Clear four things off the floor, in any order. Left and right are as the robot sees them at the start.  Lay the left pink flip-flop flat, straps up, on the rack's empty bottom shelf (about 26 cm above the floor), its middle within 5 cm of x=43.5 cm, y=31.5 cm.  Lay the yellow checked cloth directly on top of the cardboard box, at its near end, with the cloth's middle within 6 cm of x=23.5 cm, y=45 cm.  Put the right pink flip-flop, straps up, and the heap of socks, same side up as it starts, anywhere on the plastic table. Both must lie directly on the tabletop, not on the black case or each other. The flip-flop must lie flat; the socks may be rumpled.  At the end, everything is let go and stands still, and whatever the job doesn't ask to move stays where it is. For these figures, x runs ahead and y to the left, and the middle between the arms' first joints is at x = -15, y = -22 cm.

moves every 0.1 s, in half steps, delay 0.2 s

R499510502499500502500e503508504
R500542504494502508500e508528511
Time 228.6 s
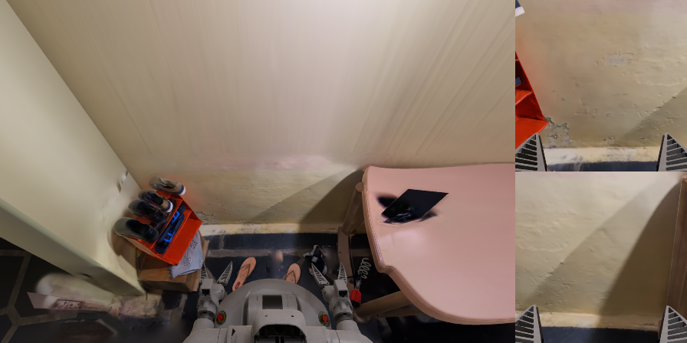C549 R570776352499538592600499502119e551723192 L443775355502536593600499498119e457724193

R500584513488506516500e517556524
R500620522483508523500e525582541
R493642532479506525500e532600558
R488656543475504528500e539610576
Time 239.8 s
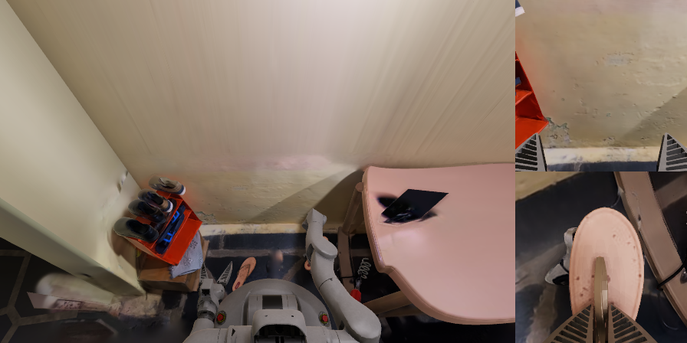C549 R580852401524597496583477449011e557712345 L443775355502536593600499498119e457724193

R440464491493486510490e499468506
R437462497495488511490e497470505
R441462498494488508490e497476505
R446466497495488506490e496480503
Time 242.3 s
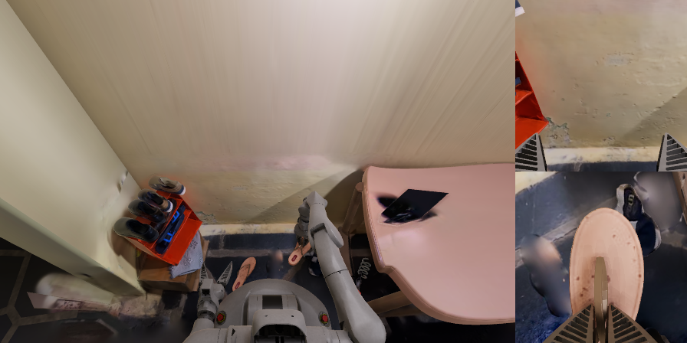C549 R554826398499599485586494450011e563691347 L443775355502536593600499498119e457724193

R523368526506538505490
R517366519508534506490
R518366513508532506490e513380460
R517366506509530504490e510382452
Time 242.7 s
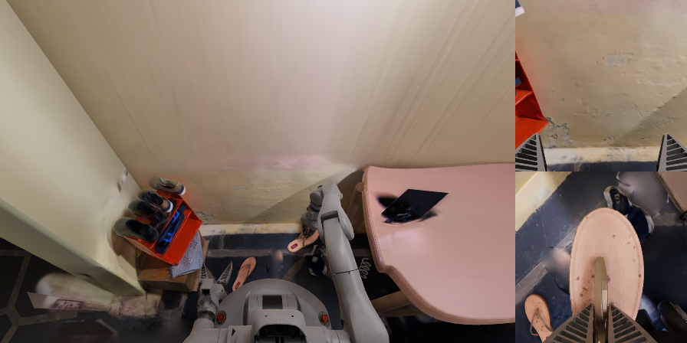C549 R558803401489599489570499429011e567671345 L443775355502536593600499498119e457724193

R521366503510530503490
R519366498512526503490
R518368491512522503490
R524368487513518502490
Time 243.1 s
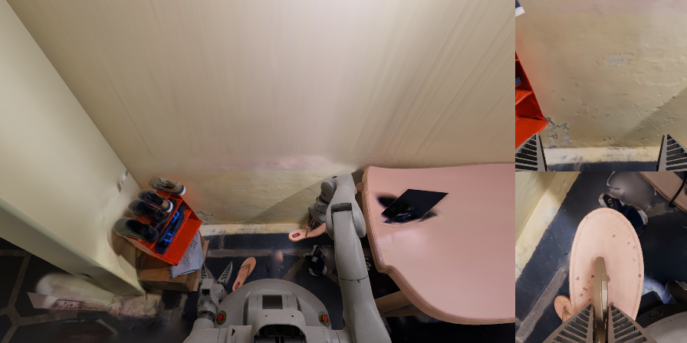C549 R560782401485599495556504417011e568651337 L443775355502536593600499498119e457724193

R526370483513518502490
R528372478514516502490
R530374474515514501490e515420399
R533378469517512501490e520428392
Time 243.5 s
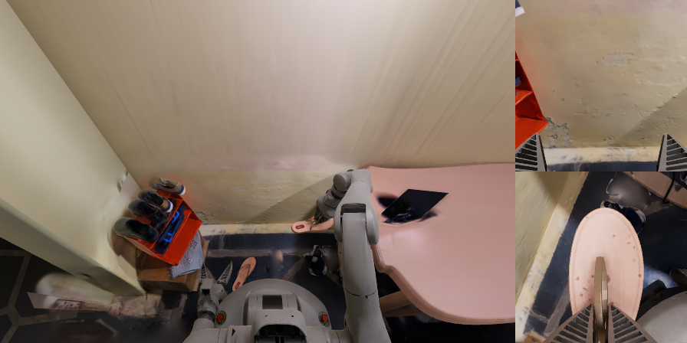C549 R565755397482598505542513410011e568631321 L443775355502536593600499498119e457724193

R538378467519512502490
R547382462517510501490
R547386458518508500490
R555396451517508497490
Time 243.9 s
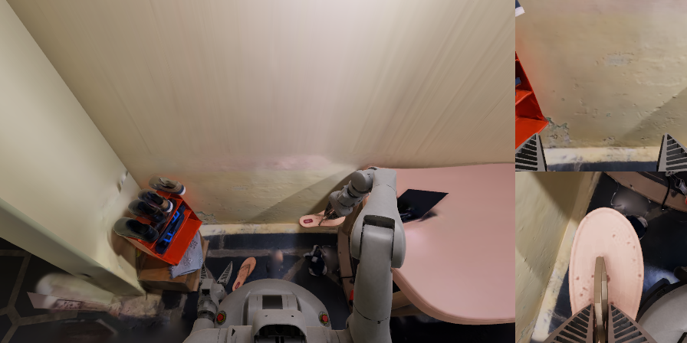C549 R572733390482597517534522409011e570618301 L443775355502536593600499498119e457724193

R559402446515508496490e513472389
R556428452512508494490e514482409
R558450457507510495490
R557462459505510494490
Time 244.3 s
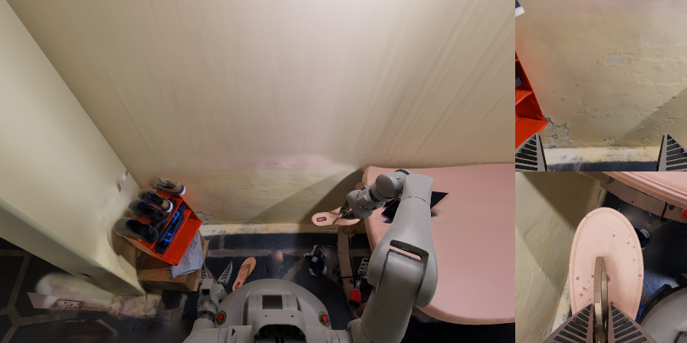C549 R581716381484595526530530409011e571612284 L443775355502536593600499498119e457724193

R541474471503506495490
R541482469501506494490
R555486460499508493490
R562486454499510493490
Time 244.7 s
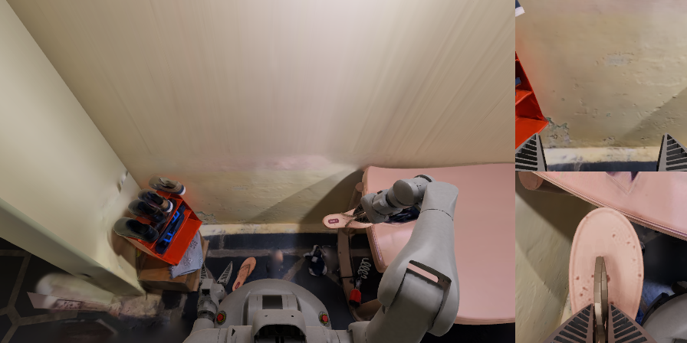C549 R591708374488595531526533409011e572610273 L443775355502536593600499498119e457724193

R542488467498506495490
R542492467498506495490
R553492459496506494490
R562490454497508492490
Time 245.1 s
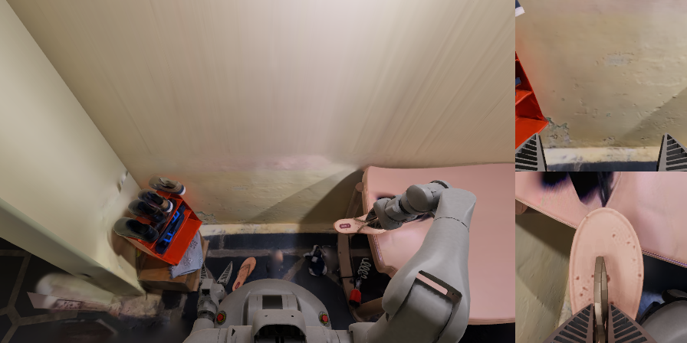C549 R601706366494595530522531407011e572610268 L443775355502536593600499498119e457724193

R542492467498506495490
R543494470498504495490
R557496461496506494490
R563494457496506494490
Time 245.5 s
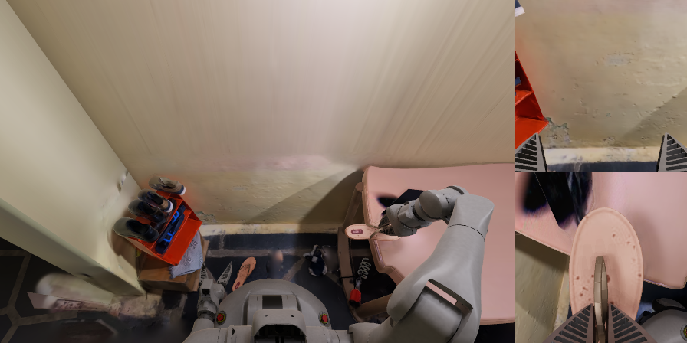C549 R612705358499596528518527406011e573610264 L443775355502536593600499498119e457724193

R543494470498504495490
R543496470498504495490
R556498462496504494490e504500502
R564498459496506494490e505500507
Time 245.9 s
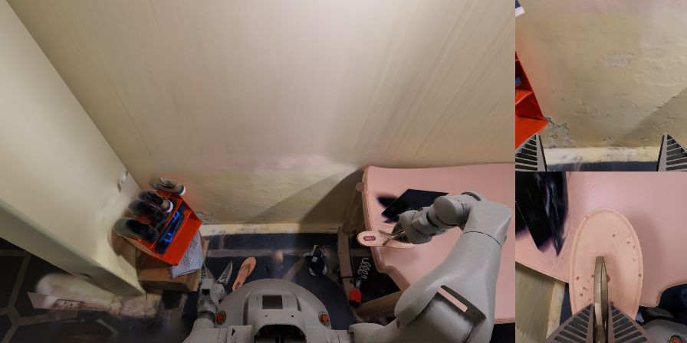C549 R622705351504597525515524404011e575611262 L443775355502536593600499498119e457724193

R543500474495502496490
R545500475495502496490
R557502465495504496490
R566504459494506495490
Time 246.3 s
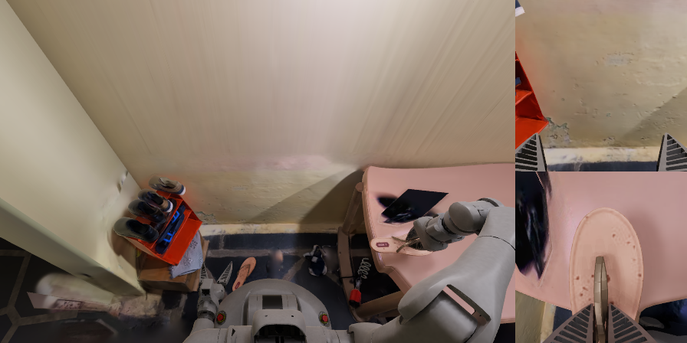C549 R632705344507597523513522403011e576611262 L443775355502536593600499498119e457724193

R547502471495502496490e507500512
R547504471495502496490e507502517
R555506469494504495490
R566508463494504495490
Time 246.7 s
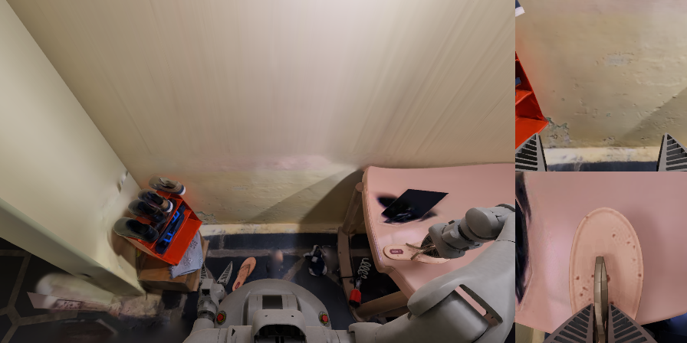C549 R643706337511597520511519402011e580612262 L443775355502536593600499498119e457724193

R548506474495502496490
R549508477497502496490
R560510471495504496490
R567514466493506497490e536512513
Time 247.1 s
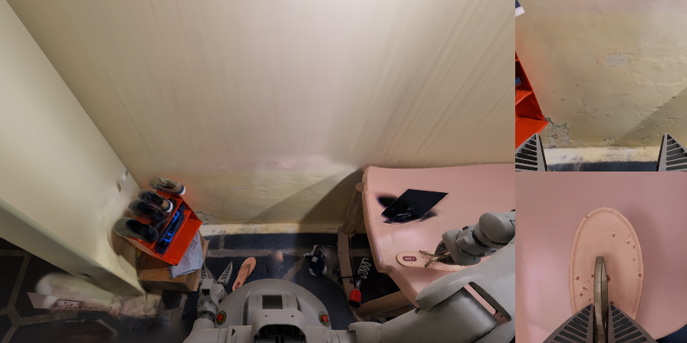C549 R653707331514598516509515402011e585613263 L443775355502536593600499498119e457724193

R547510476495504497490e524508514
R549514477493502497490
R559518473493502497490
R566524467492502498490
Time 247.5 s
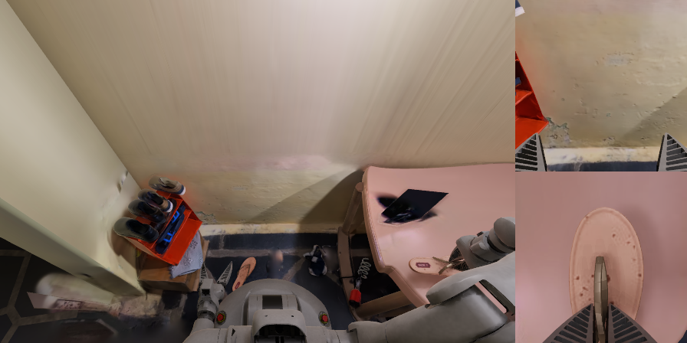C549 R664709326516598512506511401011e591615264 L443775355502536593600499498119e457724193

R547518476494500499490
R536534480491496505490
R534544481489494508490
R531548482489494508490
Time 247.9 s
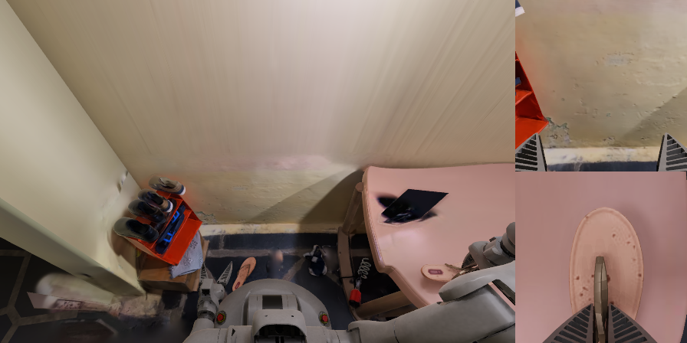C549 R674713321517598508506507400011e599619266 L443775355502536593600499498119e457724193

R525540485490494506490
R516528490494496504490
R509524495
R504522497
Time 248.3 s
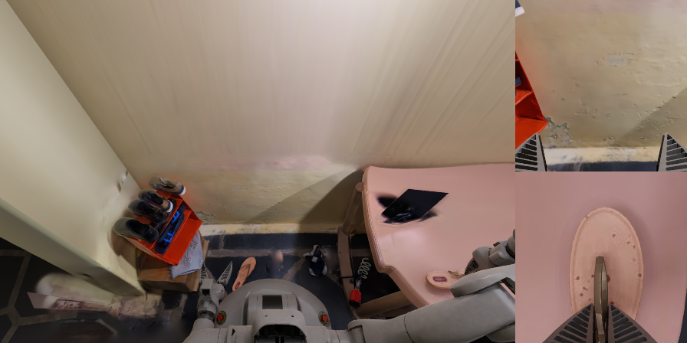C549 R679721318511599503509502400011e608626268 L443775355502536593600499498119e457724193

R504520502
R504516502
R504512502
R504510502
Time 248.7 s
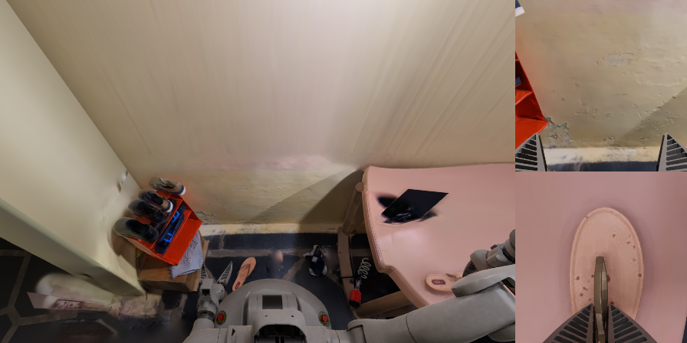C549 R679725318511599502510501400011e610627269 L443775355502536593600499498119e457724193

R504510502
R504510502
R504508502
R504504502
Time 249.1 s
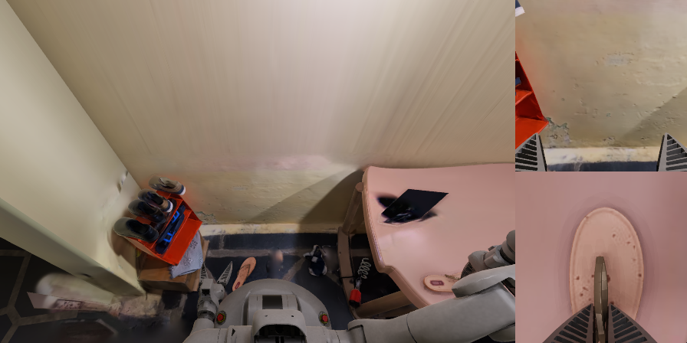C549 R679728317511599502510500400011e610627269 L443775355502536593600499498119e457724193

hold
R504500502
R504498502
R504498502
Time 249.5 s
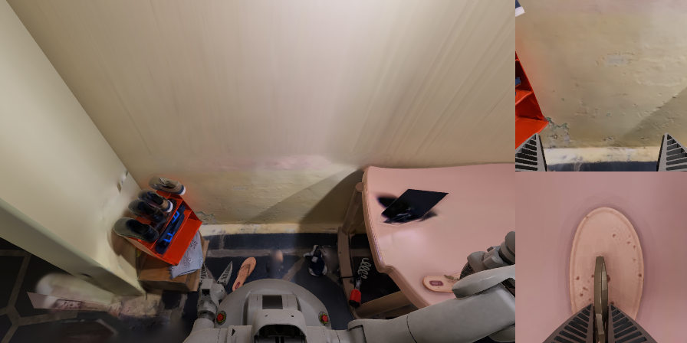C549 R679729318511599502510501400011e611627269 L443775355502536593600499498119e457724193

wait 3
R500500500500500500540
R500500500500500500540
R500500500500500500540
R500500500500500500527
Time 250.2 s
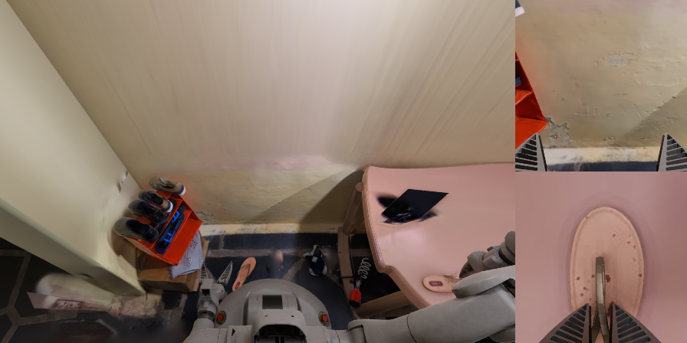C549 R680729318511599502510501400031e611627268 L443775355502536593600499498119e457724193

R500500500500500500518
R500500500500500500507
hold
hold
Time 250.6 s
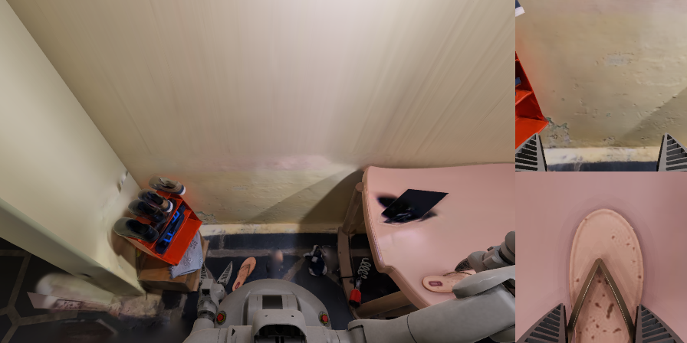C549 R680729318511599502510501400069e611627268 L443775355502536593600499498119e457724193

hold
R502478501
R504456502500500496500
R497436501501500494500
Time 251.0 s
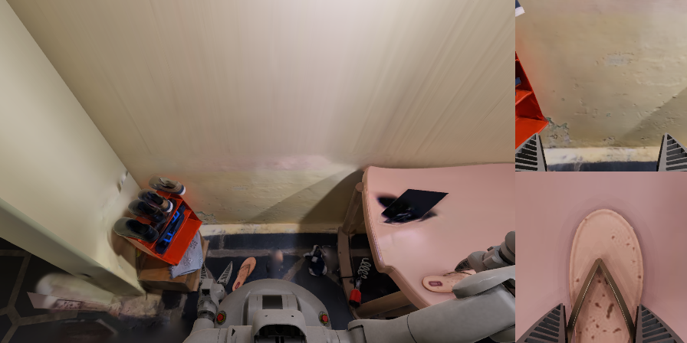C549 R680729318511599502510501400069e611627268 L443775355502536593600499498119e457724193

R490422502503502493500
R479416508504502491540
R468416511505500489540
R477450507503500493533
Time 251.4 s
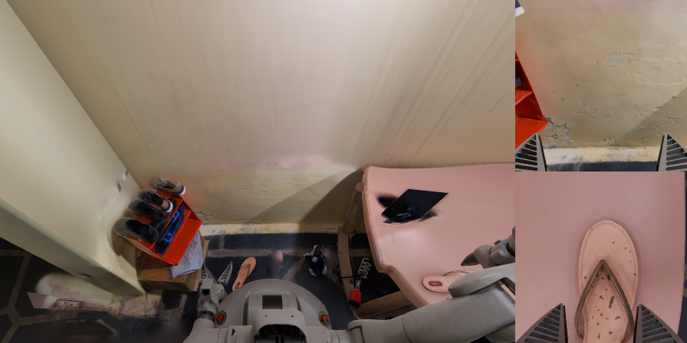C549 R679716319516599503509502400078e605623268 L443775355502536593600499498119e457724193

R493480501502500496514e480488506
R500496500500502500507e493496510
hold
hold
